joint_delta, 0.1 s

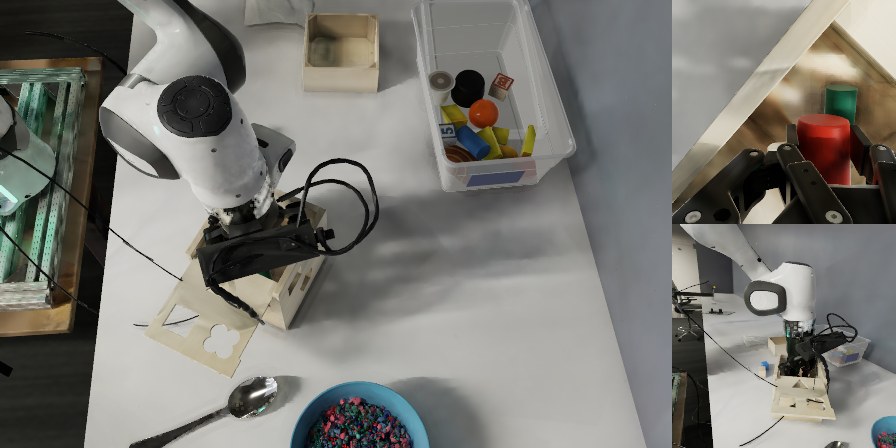R joints -18 3 -13 -135 8 144 -137, 460 -260 71, 11 1 -99, -97 -20 -11, 42. Camera 530 -640 884, 3 46 -89, 100 -7 0

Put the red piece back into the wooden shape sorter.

R498525504505530518468460
